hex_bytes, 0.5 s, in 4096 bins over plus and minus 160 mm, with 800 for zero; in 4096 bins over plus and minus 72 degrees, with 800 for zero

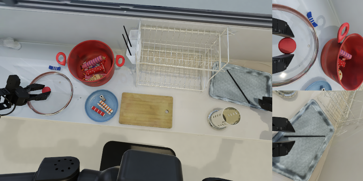R 676 911 222, -29 74 61, 90 0 43, 24. L -497 920 282, 40 80 44, 74 0 -67, 48. Camera 1019, 0 96 29, 100 0 0

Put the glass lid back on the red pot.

80A7FA80A800800800C758077FB7F47FD7FF803C53
